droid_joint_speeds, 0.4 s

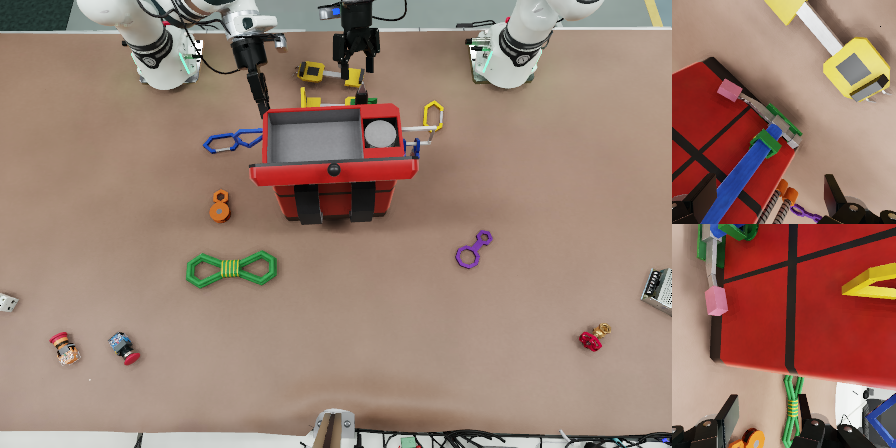R joints 90 -18 -24 -162 -101 133 50, 280 -163 202, 79 23 -57, 57 8 82, 54. L joints -69 -1 -18 -138 52 124 11, 172 64 209, 63 5 -77, -59 68 -44, 89. Camera 863 31 1039, -33 -2 -94, -1 100 -2

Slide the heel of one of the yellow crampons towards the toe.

[0.00, 0.00, 0.00, 0.00, 0.00, 0.00, 0.00, 0.40, 0.16, 0.15, 0.13, -0.13, -0.90, 0.63, -0.04, 0.00]
